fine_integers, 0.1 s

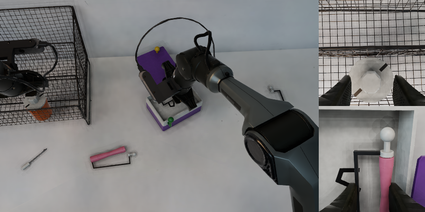R 462 -71 52, 24 15 -96, 84 46 28, 28. L 428 292 161, 37 -1 -93, -1 -100 0, 36. Camera 10 -6 783, 49 -3 -87, -6 -100 0
46164,-7111,5175,15219,25706,3768,2840,42770,29228,16094,30817,-123,5903,3597

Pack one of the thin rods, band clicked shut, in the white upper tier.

46164,-7111,5175,15219,25706,3768,4048,42777,29224,16093,30813,-137,5921,3618
